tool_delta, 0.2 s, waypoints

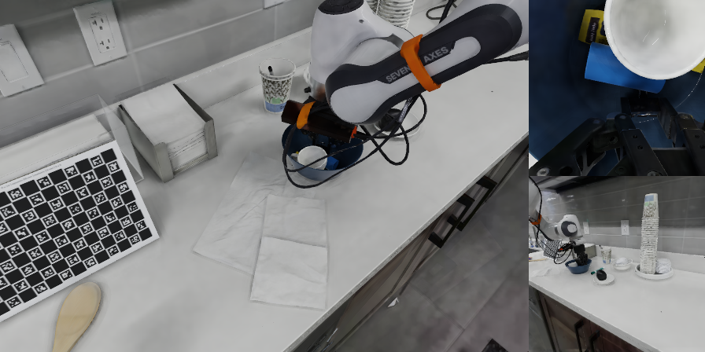R 143 569 615, 6 99 12, -90 0 44, 32. Camera 592, 1 74 67, 100 -1 0

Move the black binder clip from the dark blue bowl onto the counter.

R490500431500500501469
